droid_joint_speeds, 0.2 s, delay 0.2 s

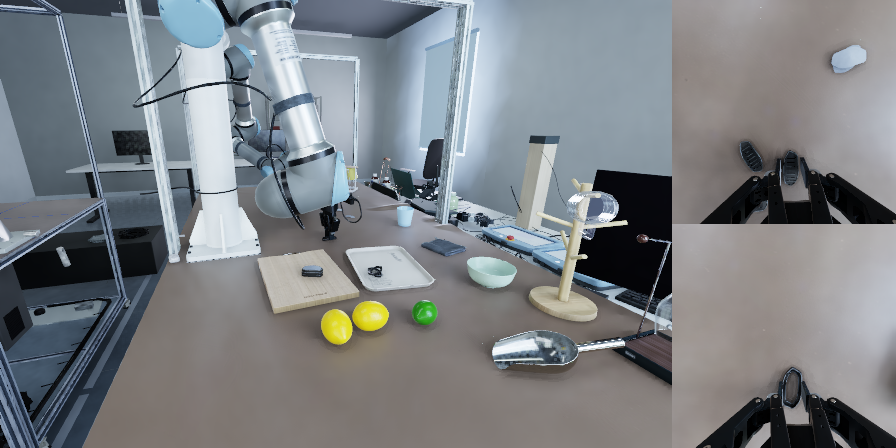R joints 26 -48 84 -84 107 61, 405 -63 16, 0 0 -100, 18 -98 0, 31. L joints -35 -98 -100 -113 -114 -90, 391 376 14, 0 0 -100, 43 -90 0, 34. Camera 49 -1247 464, 29 91 -31, 95 -31 0

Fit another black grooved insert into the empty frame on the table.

[0.01, 0.00, 0.06, -0.05, 0.00, -0.02, 0.53, 0.01, 0.00, 0.01, -0.01, 0.00, 0.00, 1.00]
